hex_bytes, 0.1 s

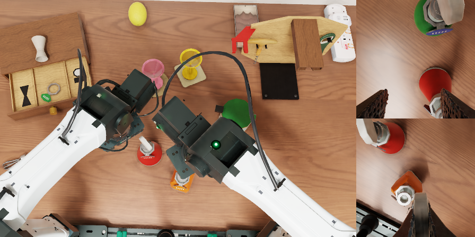R 25 667 147, -13 98 18, 85 2 53, 11. L -142 720 211, -13 98 16, 83 2 55, 52. Camera 869, 0 95 32, 100 0 0

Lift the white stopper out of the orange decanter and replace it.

7D17AE801800800800FFF8018017F6800800800755
